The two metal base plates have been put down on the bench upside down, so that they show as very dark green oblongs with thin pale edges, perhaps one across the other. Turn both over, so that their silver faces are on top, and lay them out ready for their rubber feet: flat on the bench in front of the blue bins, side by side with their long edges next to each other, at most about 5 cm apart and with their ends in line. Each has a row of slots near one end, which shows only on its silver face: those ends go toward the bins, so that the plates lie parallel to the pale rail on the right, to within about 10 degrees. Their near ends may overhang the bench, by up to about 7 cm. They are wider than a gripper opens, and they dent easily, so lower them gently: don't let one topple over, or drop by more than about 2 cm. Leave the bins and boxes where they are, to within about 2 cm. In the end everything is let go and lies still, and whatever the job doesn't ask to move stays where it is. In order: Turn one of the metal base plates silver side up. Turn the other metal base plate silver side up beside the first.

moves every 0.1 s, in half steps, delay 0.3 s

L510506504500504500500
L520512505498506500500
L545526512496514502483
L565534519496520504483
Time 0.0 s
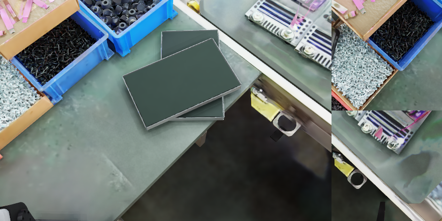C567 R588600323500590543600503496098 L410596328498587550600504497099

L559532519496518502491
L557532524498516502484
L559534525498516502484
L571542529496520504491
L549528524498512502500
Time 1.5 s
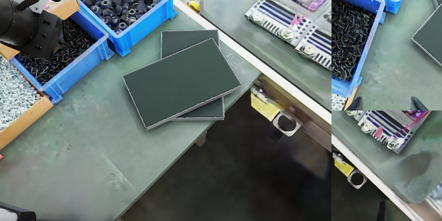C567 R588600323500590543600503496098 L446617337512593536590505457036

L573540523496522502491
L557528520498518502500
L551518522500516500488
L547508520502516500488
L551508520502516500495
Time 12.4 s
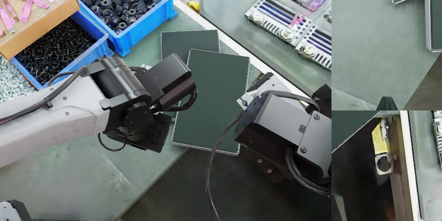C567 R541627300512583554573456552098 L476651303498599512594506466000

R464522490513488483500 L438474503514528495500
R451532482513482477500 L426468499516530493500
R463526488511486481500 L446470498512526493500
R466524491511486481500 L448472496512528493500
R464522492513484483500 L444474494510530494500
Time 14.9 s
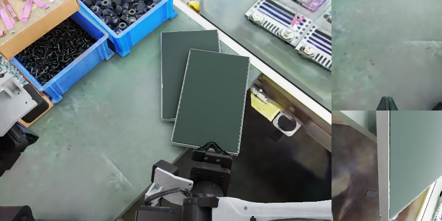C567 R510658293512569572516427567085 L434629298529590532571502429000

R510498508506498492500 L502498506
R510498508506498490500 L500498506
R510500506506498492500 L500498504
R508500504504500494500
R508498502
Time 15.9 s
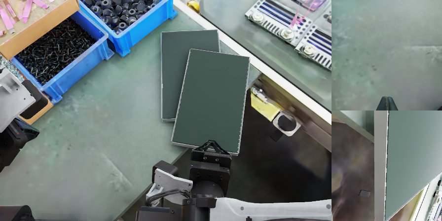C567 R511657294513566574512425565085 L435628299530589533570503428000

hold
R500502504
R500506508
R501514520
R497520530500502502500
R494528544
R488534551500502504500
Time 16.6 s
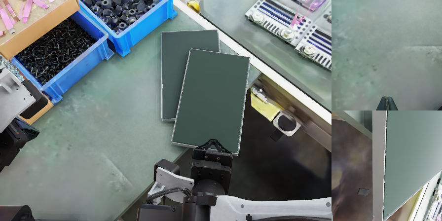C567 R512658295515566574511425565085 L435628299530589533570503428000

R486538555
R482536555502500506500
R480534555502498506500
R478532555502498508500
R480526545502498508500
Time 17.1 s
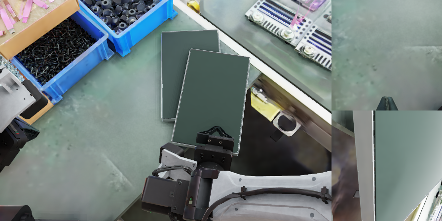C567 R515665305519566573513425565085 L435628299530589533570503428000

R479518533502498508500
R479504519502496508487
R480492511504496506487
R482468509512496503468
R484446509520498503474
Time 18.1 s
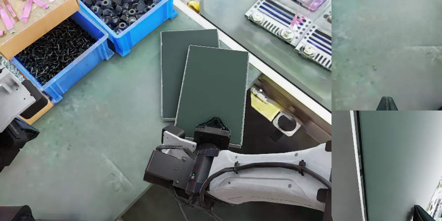C567 R515663315522555580512417554035 L435628299530589533570503428000

R486428493509502520483
R488410495512506536484
R490388500518510551485
R500384508521510563485
R507382518525508571490
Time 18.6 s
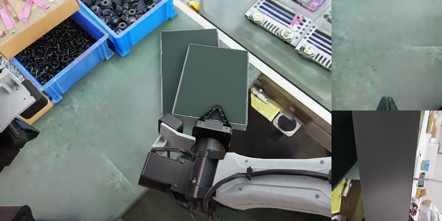C567 R516646317524539589512408538016 L435628299530589533570503428000

R515394523523504573490
R523408529521502571490
R519418531519500571490
R511416534519498573490
R505414534519496577490
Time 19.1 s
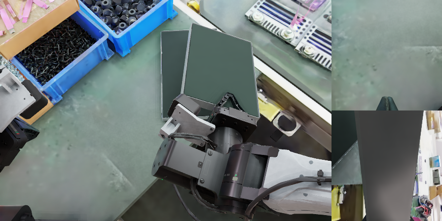C567 R522632318515540590541414531016 L435628299530589533570503428000

R501412532517496579490
R499414530516496581490
R495414530512496584490
R493420528510496584490
R491422526508496586490
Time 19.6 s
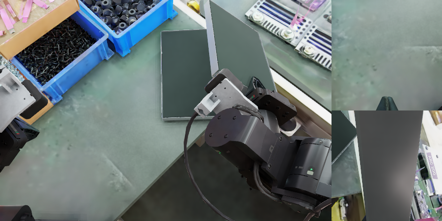C567 R530626322504542591566431529016 L435628299530589533570503428000

R489426523506496586490
R487424523504496588490
R485424521502496586490
R483426519503494580490
R477426515507492570490
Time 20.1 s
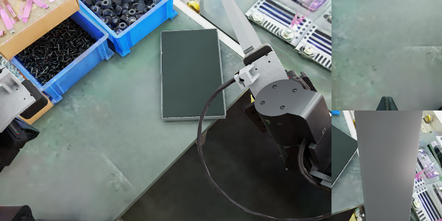C567 R536624326494546588585455529016 L435628299530589533570503428000

R475422513509492566490
R475420513511492564490
R479416517513494564490
R475414515516494553490
R473412515520494547490
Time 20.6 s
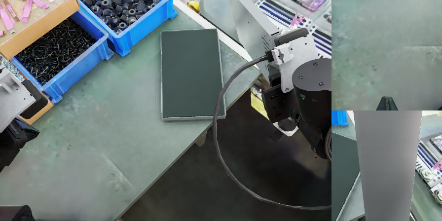C567 R539624328483552584595484528016 L435628299530589533570503428000

R473412515522492545490
R473410515524492541490
R475408517526494535490
R471410515527494531490
R471410515529494529490
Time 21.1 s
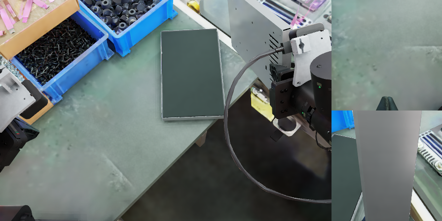C567 R540625328476555580596502527016 L435628299530589533570503428000

R473408517529494529490
R473408517529494527490
R475412517529496525490
R479418521529498523490
R481424521527498519490
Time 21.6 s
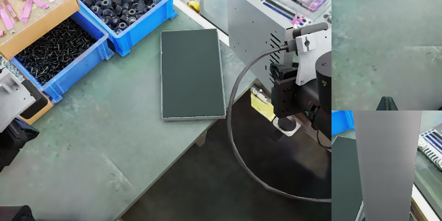C567 R540625327474555580596505528016 L435628299530589533570503428000

R485436521523500517490
R489452517517500511490
R492468510512500507490
R496484506506500504490
R498494504
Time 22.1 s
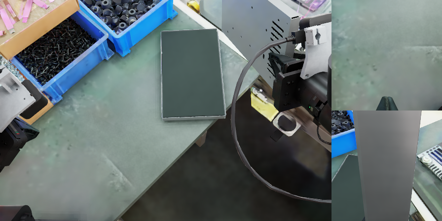C567 R537617329469546584595510529016 L435628299530589533570503428000

hold
hold
hold
hold
L509504512500496500500
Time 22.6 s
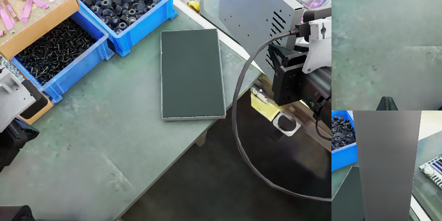C567 R537613330468541585595512530016 L435628299530589533570503428000

L517510525500492500500
R500504500 L532516549500486498500
R500504500 L541524570500478498500
R500504500 L544530580502472498500
R500504498 L544532586504468498500
R500504498 L544530588506464496500
R500504498 L546526592508464496500
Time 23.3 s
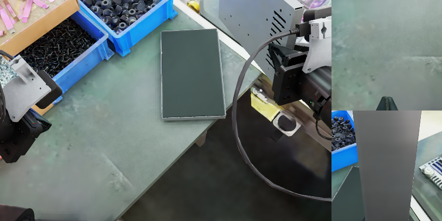C567 R537613330468541585595512530016 L441630306529590532572501431000

R502504500 L535520573508472496500
R502504500 L535520573508472496500
R502504498 L539516576508472496500
R500504498 L550520586508472496500
R500504498 L541510572510476496500
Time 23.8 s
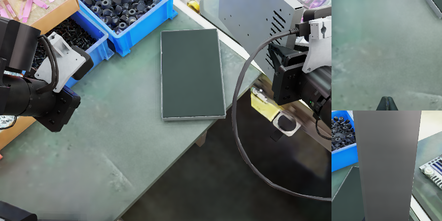C567 R537613330468541585595512530016 L448636318524591535582500443000

R502504498 L541504576512476493500
R502504500 L546504580512474493500
L554512590510474496500
L543512570510478496500
L541510570510478496500
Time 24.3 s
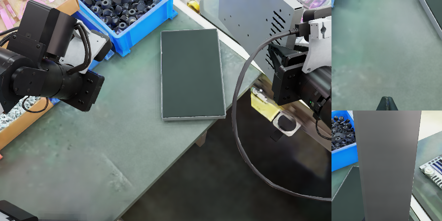C567 R537613330468541585595512530016 L456641329520591537589499454000

L543508574510476496500
L554514586510474496500
L543514566508478496500
L539514564508478496500
L543514570508476496500
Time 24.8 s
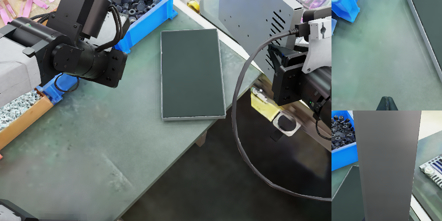C567 R537613330468541585595512530016 L465645342516590540594499466000

L554518584508474496500
L543518564508478498500
L539520560506478498500
L539520564506476498500
L549524578506474498500
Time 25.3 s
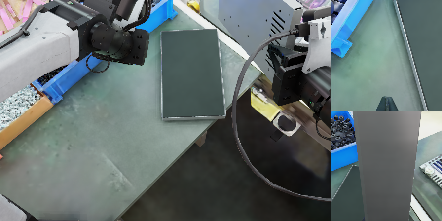C567 R537613330468541585595512530016 L472649353513590542597497476000

L536526556504480500500
L532532551502480502500
L532534553500478502500
L539534564502478502500
L537552560500478502500
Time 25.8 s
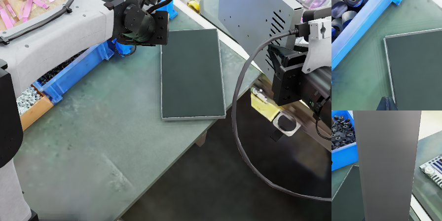C567 R537613330468541585595512530016 L481652365510589545599495488000

L528564555498480504500
L518558541498484504500
L510568536498488504500
L501576532498492506500
L499564528500496504500
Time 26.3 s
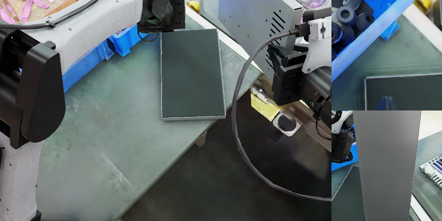C567 R537613330468541585595512530016 L489659379506588547600494500000

L499562530
L499552530
L499544534
L497544530
L493538512
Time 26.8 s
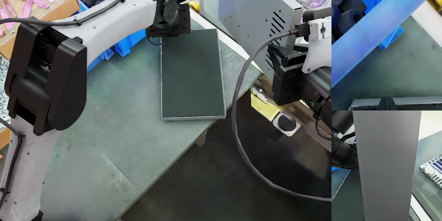C567 R537613330468541585595512530016 L490669381504589545600495502000

L494530494
L495528466
L491526442
L489522432494498506500
L495524428490500508500
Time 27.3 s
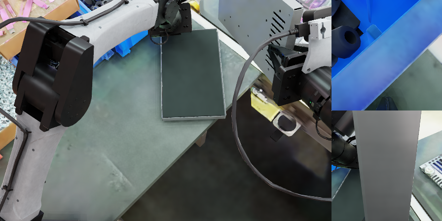C567 R537613330468541585595512530016 L491672385505587549600493503000

L498508444490500508500
L496490454488500507500
L491470438482500503500
L486448419480500499500
L485456397478500497500
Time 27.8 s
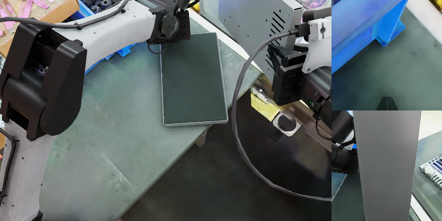C567 R537613330468541585595512530016 L490670380504586551600493503000

L489468388480500493500
L489486390480500491500
L492500418484500493500
L495502422484498491500
L494500418485498489500
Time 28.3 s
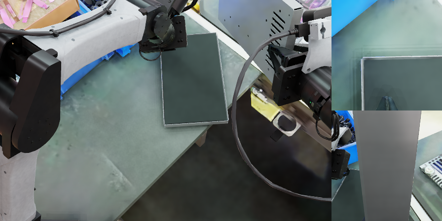C567 R537613330468541585595512530016 L487663363506591541600492504000

L492498402483498489500
L499492426489498488500
L501490428489498488500
L499496422487498489500
L492502404483498489500
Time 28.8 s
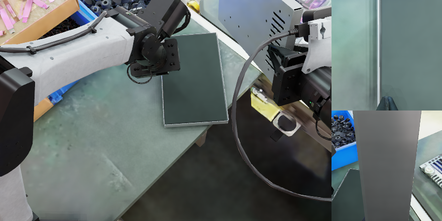C567 R537614330468541585595512530016 L485664349509595531599489506000

L497500426488498491500
L499498428487498489500
L497500430488498491500
L493504424488498491500
L495500432490498490500
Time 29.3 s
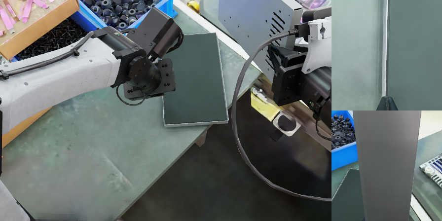C567 R537614330468541585595512530016 L484663334515596524598483508000

L498500444490498492500
L498502456492498494500
L498504462494498494500
L494506462494498496500
L497504466494500496500
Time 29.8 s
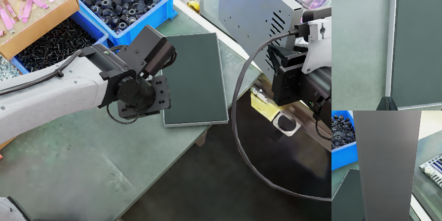C567 R537614330468541585595512530016 L483662323519596518597479510000

L499502472
L499502472
L497504470496500498500
L497504474
L497504482
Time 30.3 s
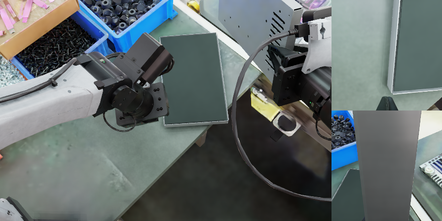C567 R537614330468541585595512530016 L482663319520597516597478511000

L497504486
L497504488
L497504488
L497504488
L498504490
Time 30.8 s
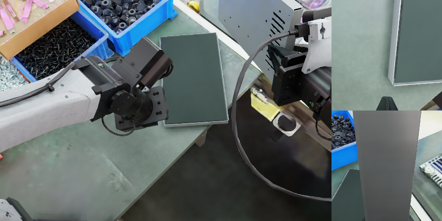C567 R537614330468541585595512530016 L482662317521597515597477512000

L500502494
hold
hold
hold
hold
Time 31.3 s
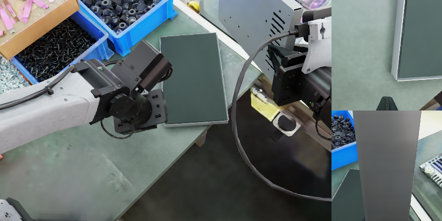C567 R537614330468541585595512530016 L481663315521597514597478512000

L498506506
L495514514
L489532525
L485548535
L485562531
L491566520
L522548509498502502500
